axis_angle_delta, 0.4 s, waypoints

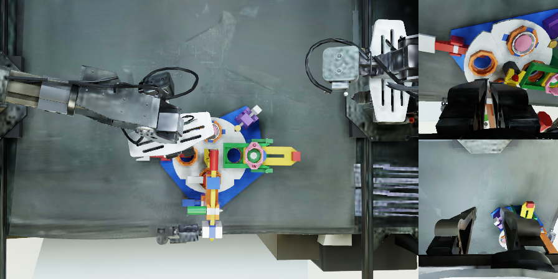R -6 -293 241, 0 9 -100, -100 1 0, 37. L -123 12 145, -22 -22 -95, 27 -95 16, 0. Camera -122 0 852, 3 -6 -100, 0 -100 6

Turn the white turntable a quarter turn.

right position: 0.0 0.0 0.0; gripper: 3.7
left position: -0.3 -0.1 -2.4; rotation: 0.80 -0.11 0.60 0.3
